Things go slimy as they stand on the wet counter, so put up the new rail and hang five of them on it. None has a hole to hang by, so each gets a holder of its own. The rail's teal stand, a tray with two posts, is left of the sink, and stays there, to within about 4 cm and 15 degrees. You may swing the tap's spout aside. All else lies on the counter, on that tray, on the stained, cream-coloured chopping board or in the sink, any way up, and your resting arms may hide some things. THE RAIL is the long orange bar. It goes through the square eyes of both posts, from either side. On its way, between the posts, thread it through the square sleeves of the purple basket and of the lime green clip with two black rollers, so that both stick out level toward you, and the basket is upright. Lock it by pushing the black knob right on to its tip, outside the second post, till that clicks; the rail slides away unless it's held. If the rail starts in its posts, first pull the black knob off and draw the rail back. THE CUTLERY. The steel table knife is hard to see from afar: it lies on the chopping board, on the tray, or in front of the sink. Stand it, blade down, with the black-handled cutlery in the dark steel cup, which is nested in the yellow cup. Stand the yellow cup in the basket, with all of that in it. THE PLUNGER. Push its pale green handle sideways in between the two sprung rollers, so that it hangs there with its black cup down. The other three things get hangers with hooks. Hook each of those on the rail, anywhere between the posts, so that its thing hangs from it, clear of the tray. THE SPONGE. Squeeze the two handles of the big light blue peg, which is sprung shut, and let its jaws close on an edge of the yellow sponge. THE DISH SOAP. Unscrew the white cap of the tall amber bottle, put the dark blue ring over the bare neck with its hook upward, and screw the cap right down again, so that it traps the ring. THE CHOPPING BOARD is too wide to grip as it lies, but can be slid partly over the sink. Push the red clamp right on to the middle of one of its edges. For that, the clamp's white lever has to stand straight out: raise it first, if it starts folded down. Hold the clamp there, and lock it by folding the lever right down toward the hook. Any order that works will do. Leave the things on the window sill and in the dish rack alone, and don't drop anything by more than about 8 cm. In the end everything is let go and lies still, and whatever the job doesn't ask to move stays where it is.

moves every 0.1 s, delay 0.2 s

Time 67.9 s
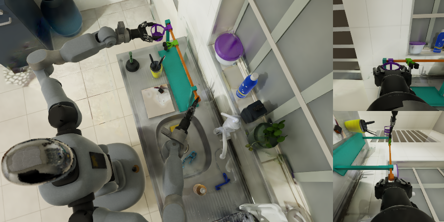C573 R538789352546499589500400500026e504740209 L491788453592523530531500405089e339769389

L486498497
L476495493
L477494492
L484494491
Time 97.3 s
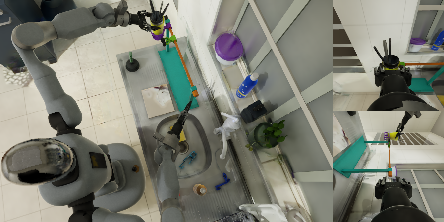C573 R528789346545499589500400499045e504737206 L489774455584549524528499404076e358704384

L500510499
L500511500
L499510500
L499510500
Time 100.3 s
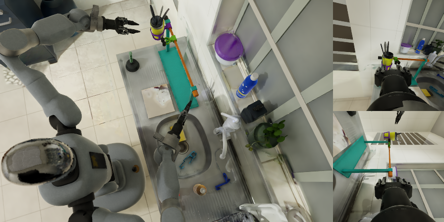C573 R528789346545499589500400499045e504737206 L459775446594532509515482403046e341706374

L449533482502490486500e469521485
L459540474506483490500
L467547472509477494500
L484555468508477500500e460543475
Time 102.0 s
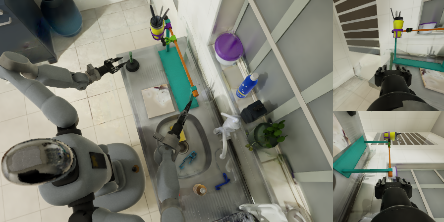C573 R528789346545499589500400499045e504737206 L433835433576526559561500421041e320742373

L510504507e493521494
L508503509501499500500
L509503507
L507503504e497512497
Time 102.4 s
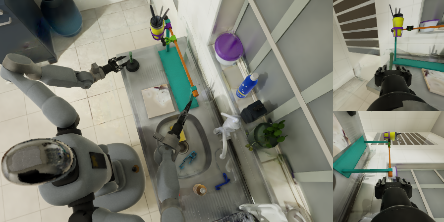C573 R528789346545499589500400499045e504737206 L438836436576526559561502421041e321749374

L505503504e494514494
L504501505
L505501504
L506503504
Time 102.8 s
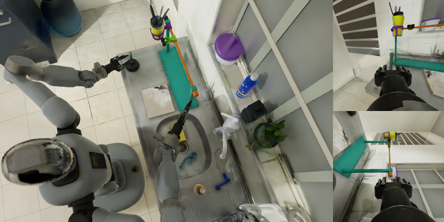C573 R528789346545499589500400499045e504737206 L441837438576526560561502421041e320753374

L506503504e500510499
L504502503e497510496
L500500502500500500460
L499501500500500501460
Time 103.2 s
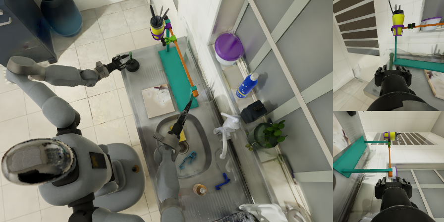C573 R528789346545499589500400499045e504737206 L443838440576526559561502421041e321755375

L500500500500500501473
L500500500500500500489
L500500500500500500489
L500500500500500500489
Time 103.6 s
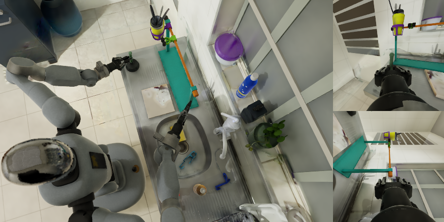C573 R528789346545499589500400499045e504737206 L443838440576526559561503421012e320756374

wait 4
L503481499
L505462499499500499490
L526452496499501497490
L543456493499503497490
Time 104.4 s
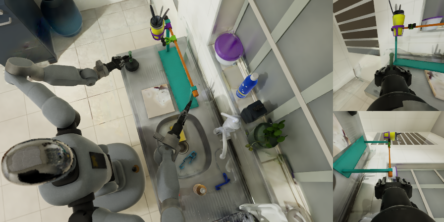C573 R528789346545499589500400499045e504737206 L443834440576527559561503421012e320755373

L555456490500505496490e517496520
L555458492500504497490e522497524
L556461491500504497490
L555460491500504497490
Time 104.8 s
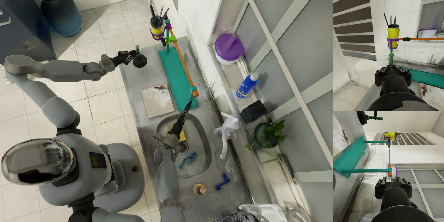C573 R528789346545499589500400499045e504737206 L460817438578526556559499419012e322753376

L555459492499504497490
L555457493499504496490
L532473497500502497490e520498516
L509490501e507495505
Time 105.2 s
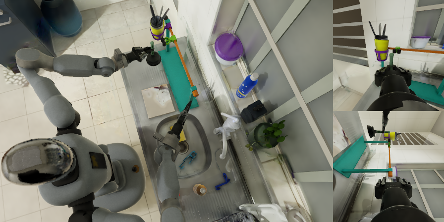C573 R528789346545499589500400499045e504737206 L483802434582525551554496416012e332755385

L498502503
L501498502
L501498501
L501498501
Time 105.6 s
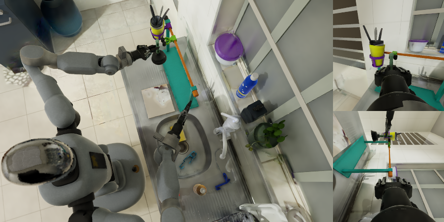C573 R528789346545499589500400499045e504737206 L488798434583523550553495415011e337754389

L500498501
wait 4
L503499501501500500490
L506499501502500500490
L506500500
L505501500501499500490
L506501502502499500490
L506501500
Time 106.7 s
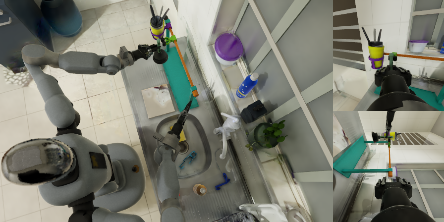C573 R528789346545499589500400499045e504737206 L490797434583522551553496415011e339754390

L505502502
L506501502
L505501501
L505501502
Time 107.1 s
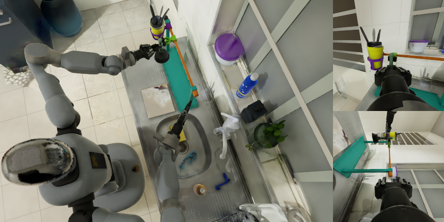C573 R528789346545499589500400499045e504737206 L492797435583521552554498416011e341754392

L506501502
L505501501
L505501501
L507501502
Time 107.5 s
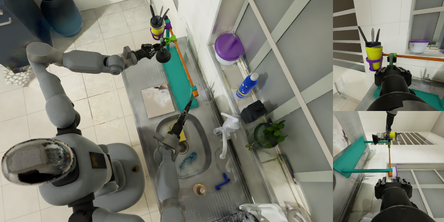C573 R528789346545499589500400499045e504737206 L494797435583521552554498416011e344754393

L506501501
L506501501
L507501502
L506501501
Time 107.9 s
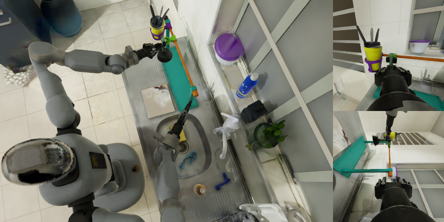C573 R528789346545499589500400499045e504737206 L496797436583521552554498416011e345754394

L502501501
hold
hold
hold
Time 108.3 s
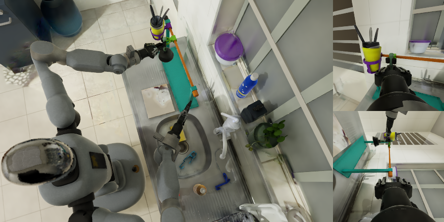C573 R528789346545499589500400499045e504737205 L498797436583521552553498416011e347754395

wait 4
R506500474497500511520 L500500500500500500526
R511501449494499523521 L499500500500500500526
R517498437494500527514 L499500499500500500520
R515502438494500527500 L498500498500500500505
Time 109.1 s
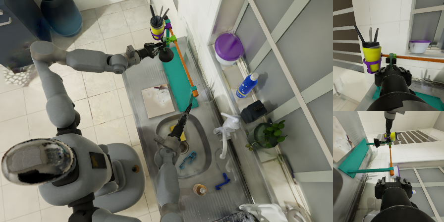C573 R529791340544508590512401503056e501734198 L498797437583521552554498416023e347754395

R515511440494503528500 L482496488
R516519442493505529500 L467492479
R511529449492507529500 L466490466502506504540
R513535453491510528500 L471488456504512509540
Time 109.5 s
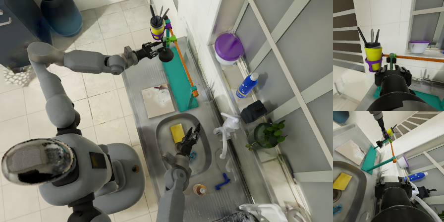C573 R534795315535535587554416512064e491726172 L493796434583520553554498416035e342754392

R506545461489512527500 L474487450507518515540e460483466
R504550465488515525500 L478488444510524519536e468476468
R495555473488518523500 L481494445511525521524
R492559477488520521500 L483501449511523522512
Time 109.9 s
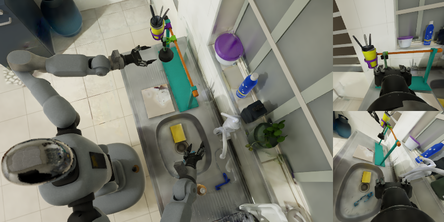C573 R537812297528560575585448510064e487727165 L481792416588532536534512407084e326750380

R486560482489522518500 L487508451510523522500
R487559484490524516500 L489513452510523522500e512468507
R482560487493524514500 L495520454509522523500e526464519
R485560487495525511500 L498526454509523525500
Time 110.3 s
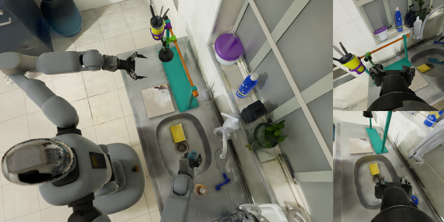C573 R534837286529579554596476485064e492732170 L474794394582557512492531405101e323742376

R485562487498525509500e515528523 L504530456508523524500
R489562488500525507500e513530523 L509532459507522524500e570467537
R491565485501524506500 L514537459506523524500e590451531
R491565486502525506500 L519545454506527527500e616445524
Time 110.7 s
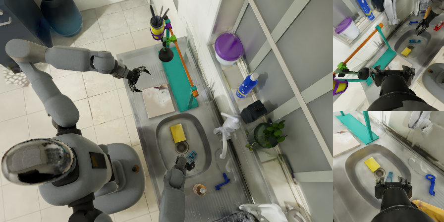C573 R529861281534586538586489450064e498744178 L473805376559581497451532419101e340731387

R494539492501514504500 L528555445505530529500e644441512
R497512499500503501500e505496514 L536563438504533530500e671439492
R503498502e505484514 L545573428503534529500e688452475
L551581420502534528500e694475460
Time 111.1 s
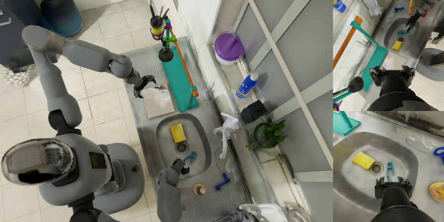C573 R526881277537588530570495429064e501757183 L477815369536593494429524434101e369715391

L552586420501530523500e678503451
L548581430501524517500e645525447
Re503488510 L537565457503514509500e596534454
Re503486512 L536552477505507504500
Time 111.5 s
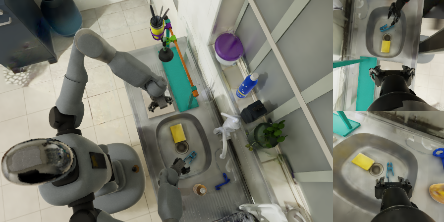C573 R527880277538587530570494429064e502754186 L492840346505600492407502464101e423705378

L533553479506504502500
L532554479507502500500
L530555481507500499500
Re502490509 L529555480506500499500
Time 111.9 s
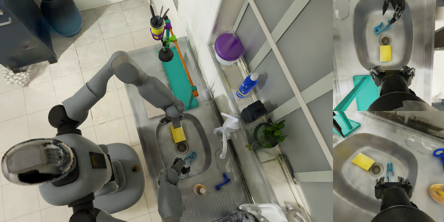C573 R527880277538587530570494429064e502751189 L506864335498600499403498475101e454720361

Re502490509 L517532489504500500500
L507508497
L504498502
hold
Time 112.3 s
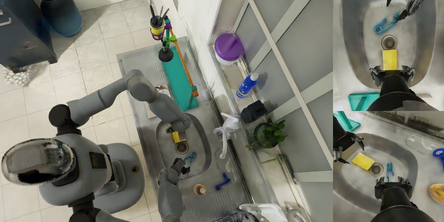C573 R527880277538587530570494429064e503749190 L515881328498600506403500475101e465735350

hold
hold
hold
hold
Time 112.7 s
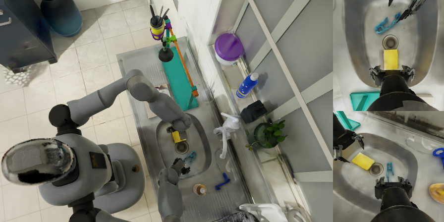C573 R527880277538587530570494429064e503749191 L515881329498600507403500475101e465735350

hold
R503510504501500499500 L499511500499499499500
R506517506502501498500 L498519501498498498500
R505517503 L495518502498497499500
R505513502501500499500 L498513502
R506511504e503501516 L500512501
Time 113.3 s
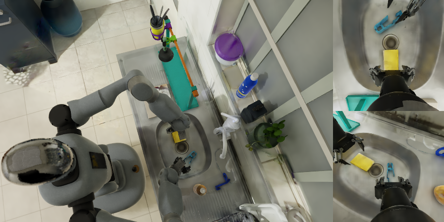C573 R528884279539586532570495428064e503752193 L515885329500600505404502473101e465738351

R505512502e503498519 L499512501
R505506502 L500508500
R505505500 L500506500
R504507501 L500507501
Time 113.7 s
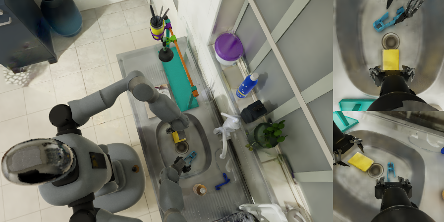C573 R530888280540586533570495429064e504753198 L514889329500600505404502472101e466742352

R504508501e502499514 L499509501
R504507502e502497516 L499509501
R505506502 L500508501
R504503500500501499460 L500505501500500500460
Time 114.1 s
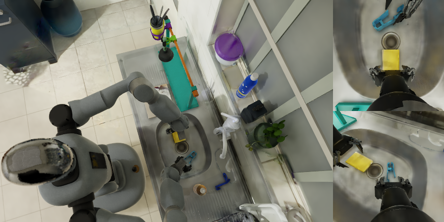C573 R531891281540586533570495428064e505754201 L514892329500600505404502472101e466744351

R501502499500501500460 L500502501500500500460
R500501499499500500460 L500501501500500500460
R500501499499500500465 L500502501500500500460
R501501499500500500475 L500502501500500500460
